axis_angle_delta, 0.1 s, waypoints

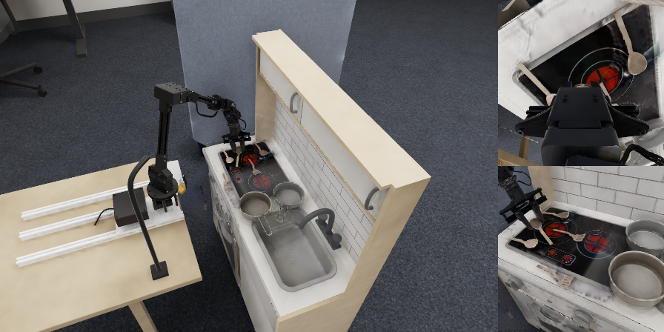R 287 140 39, 11 -29 -95, 88 -42 23, 26. Camera 11 -735 864, 24 67 -71, 94 -34 0

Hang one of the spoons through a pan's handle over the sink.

position: -0.2 -3.1 1.6; rotation: -0.02 -0.65 -0.76 14.1; gripper: 0.0
